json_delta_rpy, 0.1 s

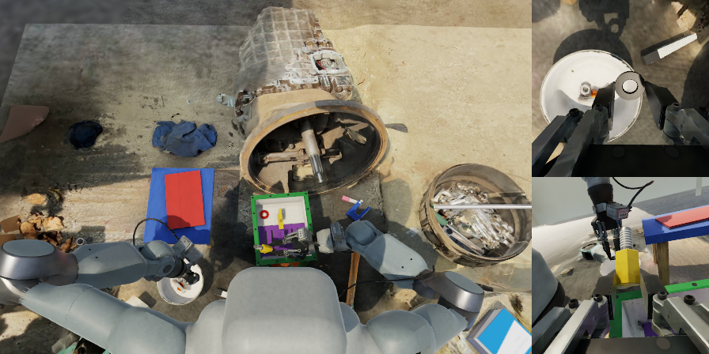R 300 23 242, -12 98 -17, 98 9 -16, 24. L 224 270 152, -1 -18 -98, -65 -74 15, 32. Camera 7 17 1583, 38 1 -93, 2 -100 -1

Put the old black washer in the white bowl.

{"right": {"grip": 0.00}, "left": {"position": {"x": -1.2, "y": 5.6, "z": -1.3}, "rotation": {"roll": 0.9, "pitch": 0.0, "yaw": -0.2}, "grip": 0.18}}
